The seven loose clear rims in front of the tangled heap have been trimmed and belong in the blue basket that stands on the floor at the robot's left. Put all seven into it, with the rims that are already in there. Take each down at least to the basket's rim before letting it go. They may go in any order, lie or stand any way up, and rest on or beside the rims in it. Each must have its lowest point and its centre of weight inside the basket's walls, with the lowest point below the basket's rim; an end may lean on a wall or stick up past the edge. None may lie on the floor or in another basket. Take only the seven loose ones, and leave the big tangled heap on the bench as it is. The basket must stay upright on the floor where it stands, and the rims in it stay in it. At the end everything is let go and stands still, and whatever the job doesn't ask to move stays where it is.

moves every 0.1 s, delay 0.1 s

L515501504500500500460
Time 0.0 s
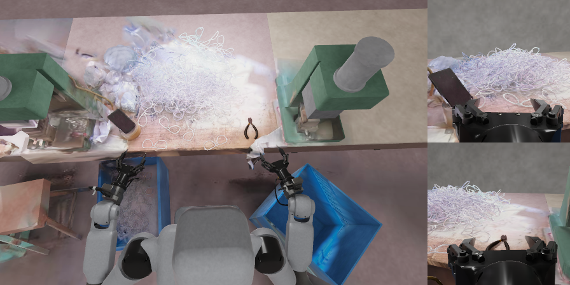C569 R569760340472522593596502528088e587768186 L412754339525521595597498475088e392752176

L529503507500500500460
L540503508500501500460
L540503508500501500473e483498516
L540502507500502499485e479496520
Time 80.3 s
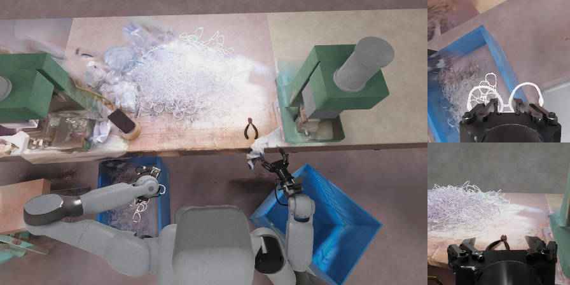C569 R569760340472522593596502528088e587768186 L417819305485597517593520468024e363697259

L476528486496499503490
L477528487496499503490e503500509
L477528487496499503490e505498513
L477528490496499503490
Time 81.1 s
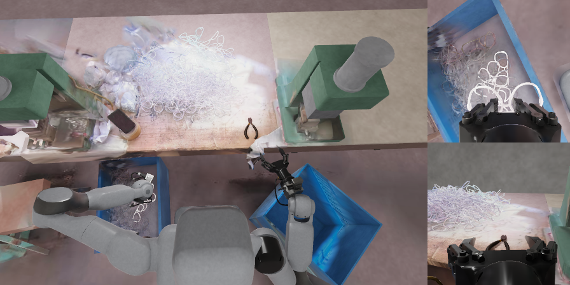C569 R569760340472522593596502528088e587768186 L399842297477597507592524468024e365701266

L479530489496500503490
L480531488496499503490
L481532491497500503490
L482532490496500503490
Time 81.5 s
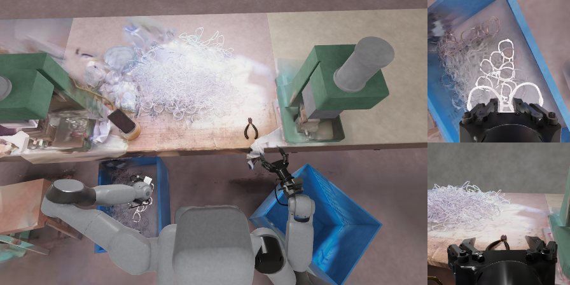C569 R569760340472522593596502528088e587768186 L391855293473596503591526467024e369705274

L484532491497500502490
L486533492
L485533491
L486533491
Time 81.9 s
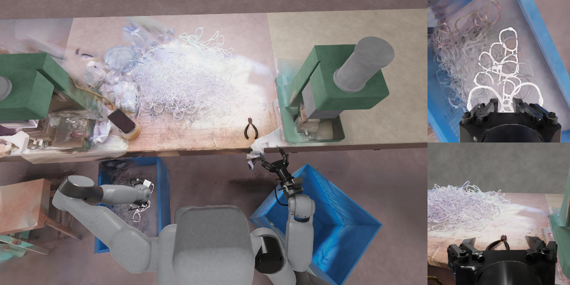C569 R569760340472522593596502528088e587768186 L385868289471596500590527466024e373713279

L488534491
L490532491
L493520494
L495517496e502515497
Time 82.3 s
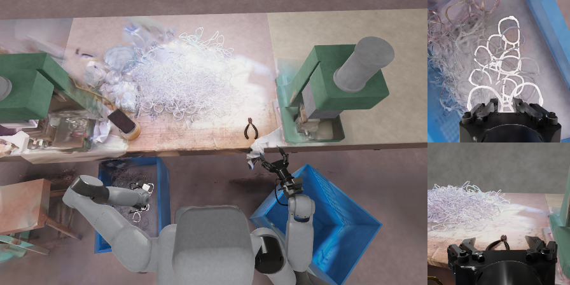C569 R569760340472522593596502528088e587768186 L381880286471596500590527466024e376722281

L497518497e502517497
L498517495
L499514497
L499511498
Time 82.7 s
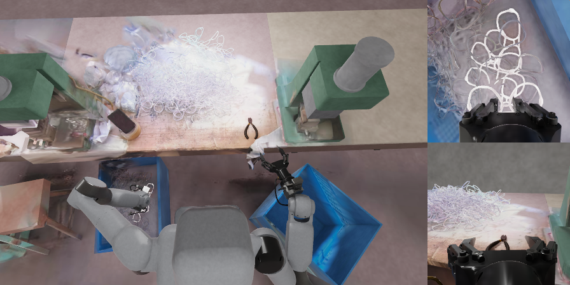C569 R569760340472522593596502528088e587768186 L379887285471596500590527466024e377728281

L499509498
L499508498
L500508499
L499508498
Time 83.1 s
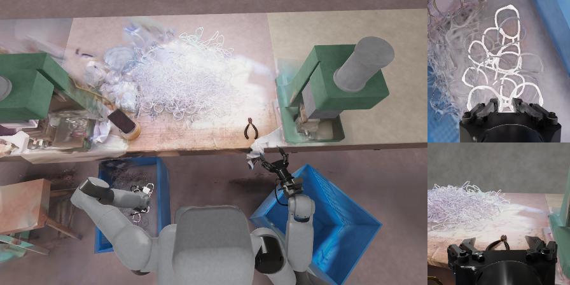C569 R569760340472522593596502528088e587768186 L379890284471596500590527466024e378731281

L500506499
L500504499500500500522
L501503501500500500522
L501502501500499500518
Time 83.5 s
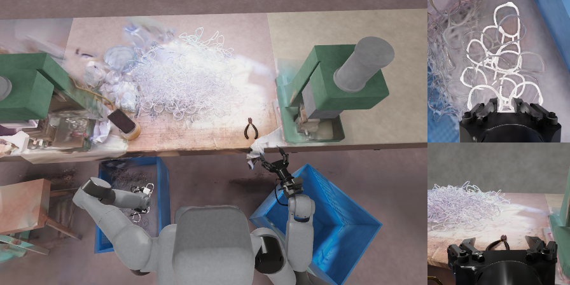C569 R569760340472522593596502528088e587768186 L378892284471596500590528466032e379733281

L501501500500499500506
hold
hold
hold
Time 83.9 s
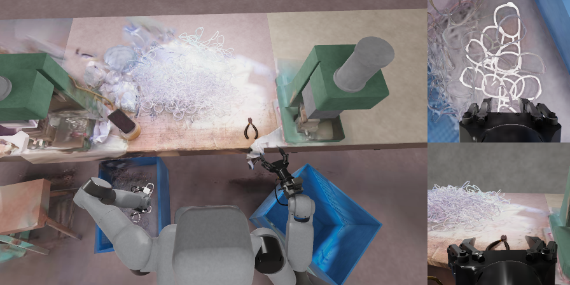C569 R569760340472522593596502528088e587768186 L378893284471596500590528467044e379733281

hold
L508488505500500500487
L516476511500500500487
L527464518501500499491
L534457520
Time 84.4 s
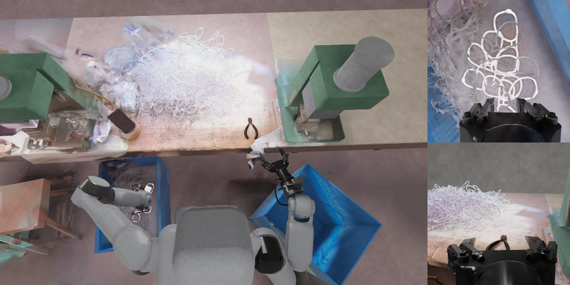C569 R569760340472522593596502528088e587768186 L382886286470595499590528467034e378729282

L540455519e491477497
L542455518e493480497
L545457516503501496500
L546457516505502495500
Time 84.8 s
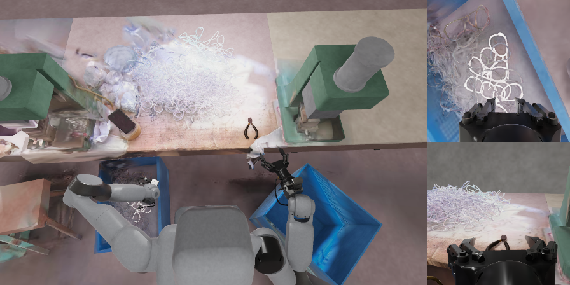C569 R569760340472522593596502528088e587768186 L397868293470596500590528467033e376720282

L546458511504502495500
L548460511504502494500
L549461510505502494500
L549461509505502494500
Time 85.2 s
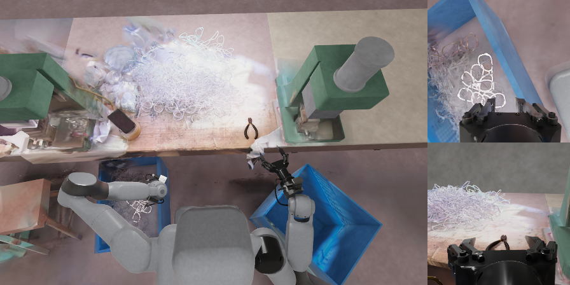C569 R569760340472522593596502528088e587768186 L415852297477597506591524467033e375713282

L550462509505502494500
L550463511505502495500
L551464511505503495500e508500511
L551463513505503494500e510501512
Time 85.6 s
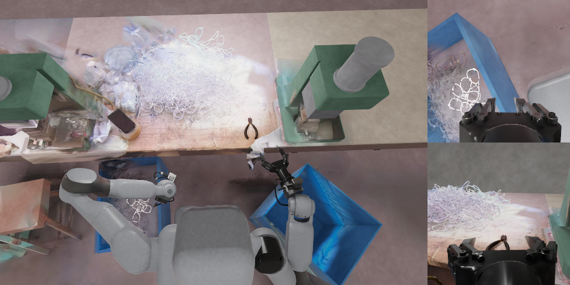C569 R569760340472522593596502528088e587768186 L435836300483598513592520466033e378709286

L550464514504502494500
L549463518505502495500
L547463523506502495500
L545463524506502495500
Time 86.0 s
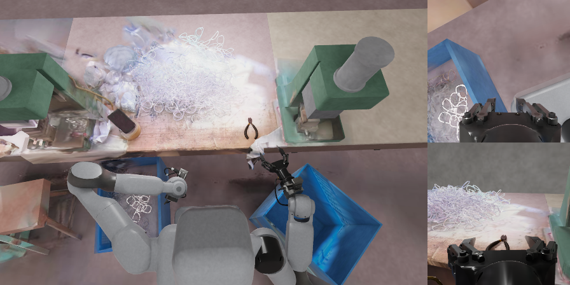C569 R569760340472522593596502528088e587768186 L454822306491598519592515465033e384707293

L542462529506502495500
L540461532505502495500
L535461538506502495500
L532461541506502495500
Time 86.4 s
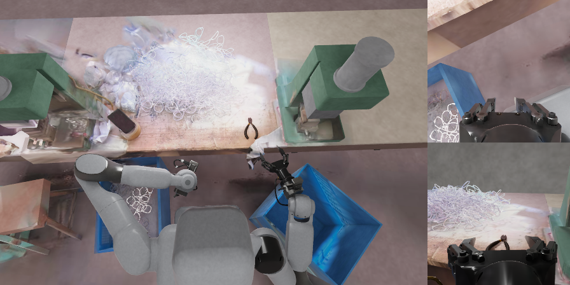C569 R569760340472522593596502528088e587768186 L471807316498597525592511463033e392701299

L529462542505501495500e511477505
L527462545506501495500e510478504
L523462547506501495500
L521462547505501495500
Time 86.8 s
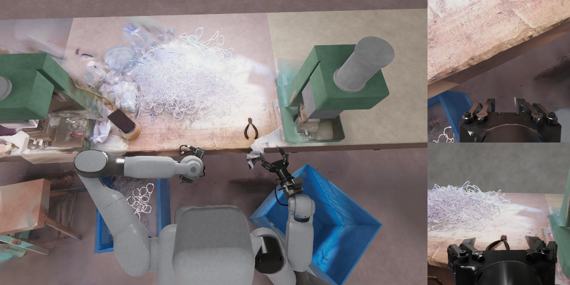C569 R569760340472522593596502528088e587768186 L483792332506595531592507462033e396693301

L518462549505501495500
L516463550506501495500
L513464551506500495500
L512464551505501495500
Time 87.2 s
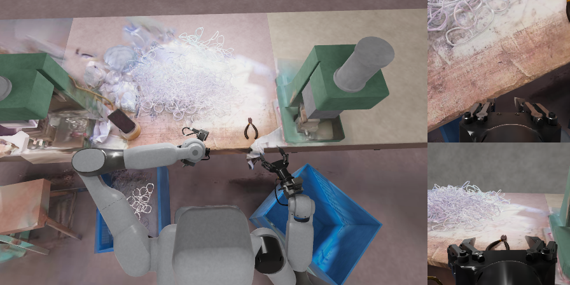C569 R569760340472522593596502528088e587768186 L491778351513592537591504460033e399688302

L510463553505501495500
L508464554505500495500
L505469546505500495500
L504474539504500496500
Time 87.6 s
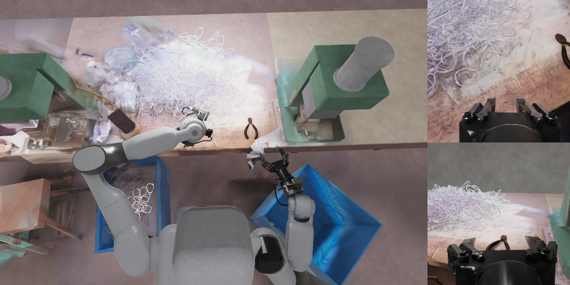C569 R569760340472522593596502528088e587768186 L496764371520588543591500458033e401686303

L502486521e505491501
L500494508e503492499
L498499501
hold
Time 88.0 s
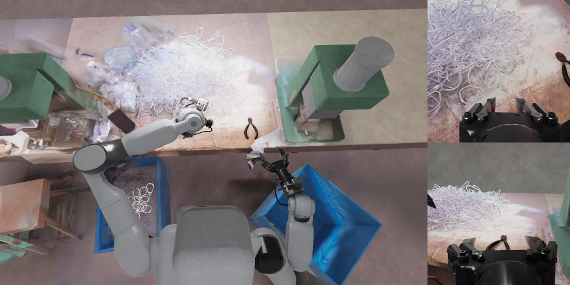C569 R569760340472522593596502528088e587768186 L497759379522587545591498458033e403684303

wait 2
L503512509
L507524517
L506527516
L506527516e517499508
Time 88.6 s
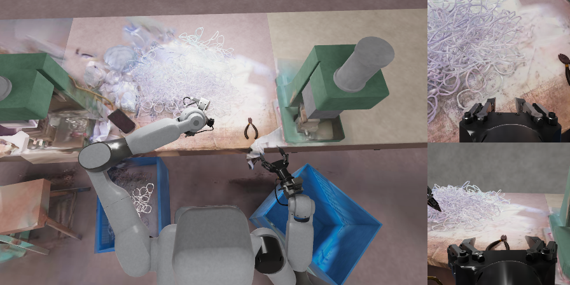C569 R569760340472522593596502528088e587768186 L499764383523586545590499457033e406687305

L507528520e521496509
L502524519
L503525518
L506528519e521506510
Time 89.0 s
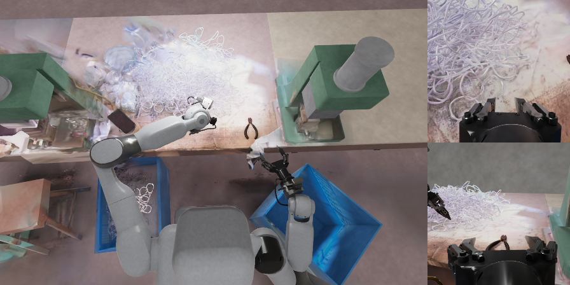C569 R569760340472522593596502528088e587768186 L502774390523586545590498457032e413688309

L506527515e521501508
L502523516
L503522516
L503522512
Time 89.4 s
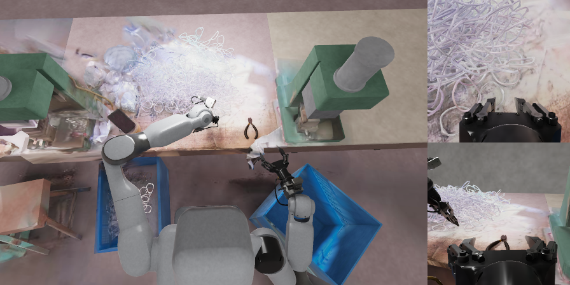C569 R569760340472522593596502528088e587768186 L505784396523586545590498457032e419690312

L502518509e515502505
L501511506e512495503
L499506504
L499502503500500501467
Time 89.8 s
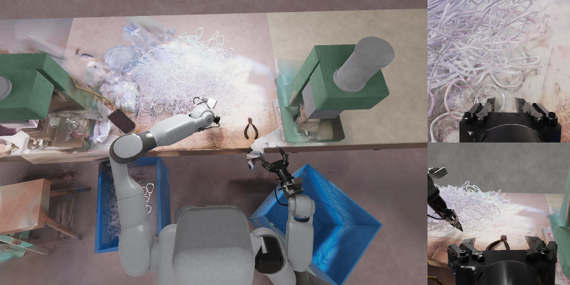C569 R569760340472522593596502528088e587768186 L506790399523587545591498458032e424691313

L500501501500500501467
L500501500500500500479
hold
hold
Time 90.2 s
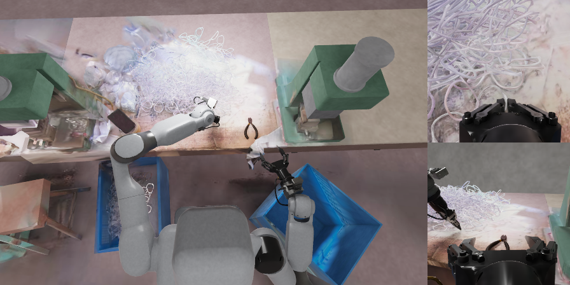C569 R569760340472522593596502528088e587768186 L506790399522587545591499458004e424691313

hold
L492494492
L485487485
L480482481
L480483478e478476486
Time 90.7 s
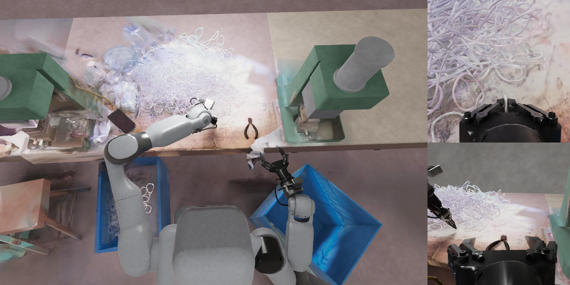C569 R569760340472522593596502528088e587768186 L502787396522587545591499458004e420688311

L481485478e481475486
L487490486
L485481483
L479469477
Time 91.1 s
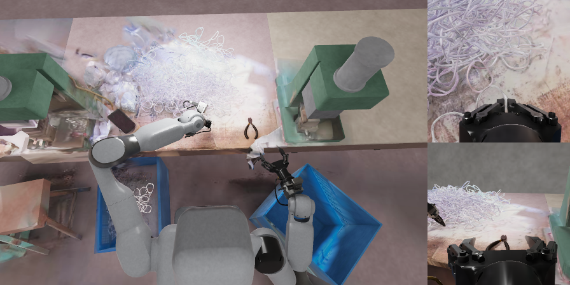C569 R569760340472522593596502528088e587768186 L495782388522587544591498458004e412681306

L484476486e485478484
L497491495e499488494
L500501498
hold
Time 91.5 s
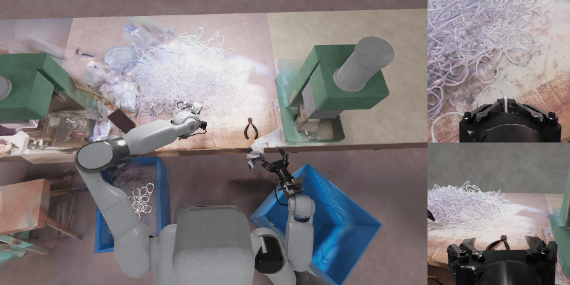C569 R569760340472522593596502528088e587768186 L490775384522587545591499458004e406674301

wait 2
L494497488498502502497
L487496475497504504497
L483495470497504505497
L482497468497505505497e491479483
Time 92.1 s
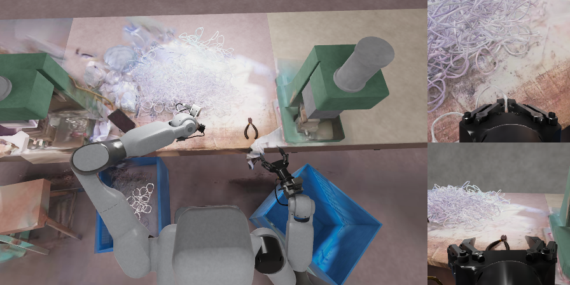C569 R569760340472522593596502528088e587768186 L487774377521589541589501455004e404672299

L483497470497505504497e494477483
L480498470497505505497
L480500468497505505497
L483500469497504505497
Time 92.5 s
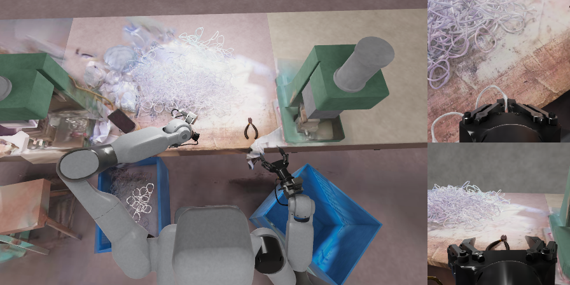C569 R569760340472522593596502528088e587768186 L479773365517592536586504448004e400665292

L482502470497504505497e499479483
L481503470497505505497e501477482
L479503472497505506497
L480505471497505505497
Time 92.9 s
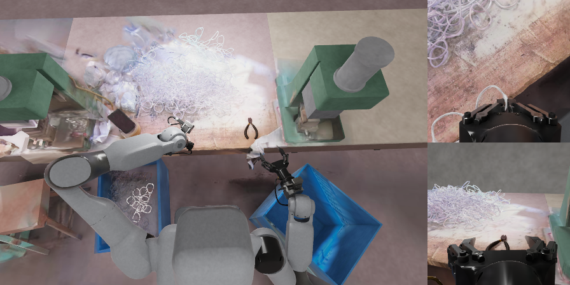C569 R569760340472522593596502528088e587768186 L472774353513594531582508443004e398658286

L480507471497505504497e500483484
L480508471496505504497e505480484
L478509473497504506497
L478512473497504506497
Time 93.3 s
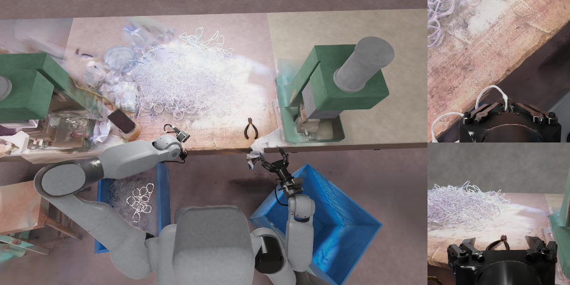C569 R569760340472522593596502528088e587768186 L464777341509596525577509437004e398653280

L480512473497505505497
L480514474497505504497e505488491
L478516474496505505497e508488493
L477516475496504506497
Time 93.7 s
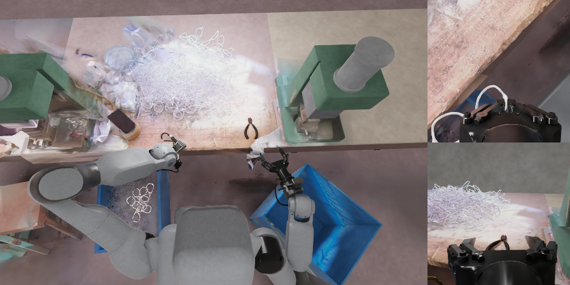C569 R569760340472522593596502528088e587768186 L456783331504598521571512431004e398650276

L479517477497504505497
L479520477497505505497e509494501
L479521478496504505497e516491504
L477521480496505505497
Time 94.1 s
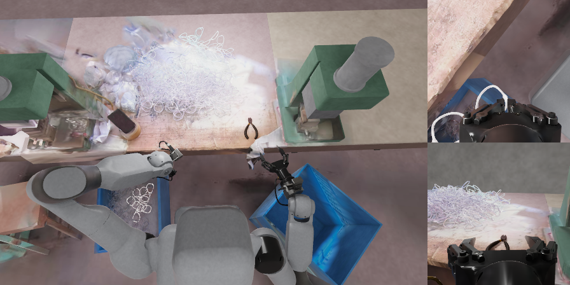C569 R569760340472522593596502528088e587768186 L448790322498599517566513426004e400648276

L478523482496505505497
L480524480496504504497e519498514
L480525483496504505497e527496518
L475526483496505506497
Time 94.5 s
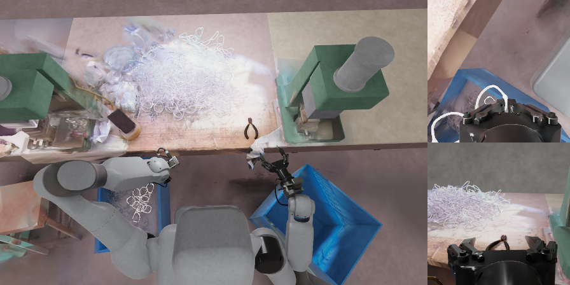C569 R569760340472522593596502528088e587768186 L440800315493599512560514421004e405648281

L479526485496504505497
L480527486496504505497e524508524
L480528489497505505497e529510527
L477527489496505506497
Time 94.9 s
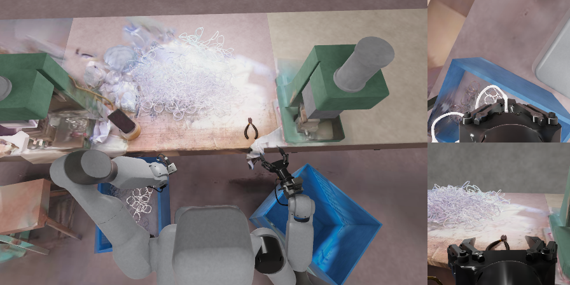C569 R569760340472522593596502528088e587768186 L432810310487599508553514416004e412651289

L478528490497503503497
L480530492
L479529491
L480529492
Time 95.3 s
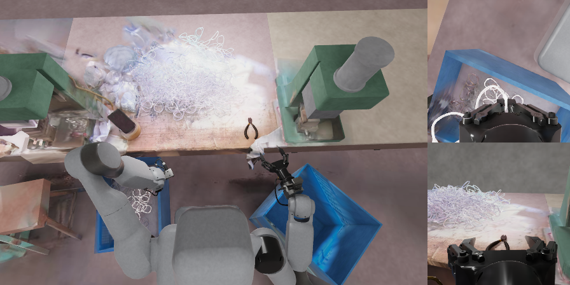C569 R569760340472522593596502528088e587768186 L423822307484599506549514414004e414659296

L479530494e491529513
L480530494
L480530495
L480531496
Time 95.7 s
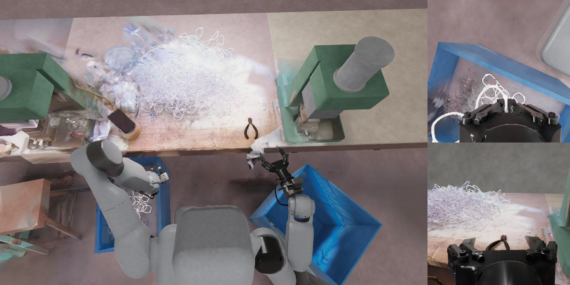C569 R569760340472522593596502528088e587768186 L416834305484599506549513414004e410670301

L480530497
L480530498e480532501
L480531499e478533499
L482530499
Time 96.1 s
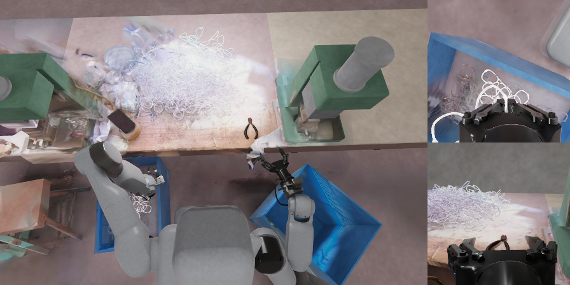C569 R569760340472522593596502528088e587768186 L408846304484598506549513414004e405682304

L483530501
L481531501
L480530500e486530497
L480530501e484530494
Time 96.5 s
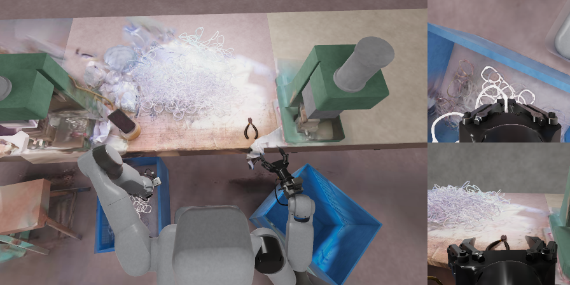C569 R569760340472522593596502528088e587768186 L401858304484599506549513414004e401694304

L481531503
L483530504
L482530504
L481532504
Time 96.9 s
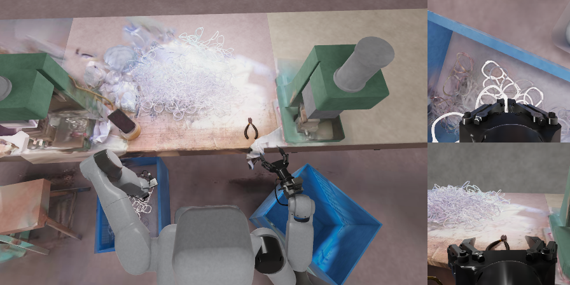C569 R569760340472522593596502528088e587768186 L393870305484599506550513414004e397705303

L481530504e493530494
L481530504e493529493
L481530505
L483528506
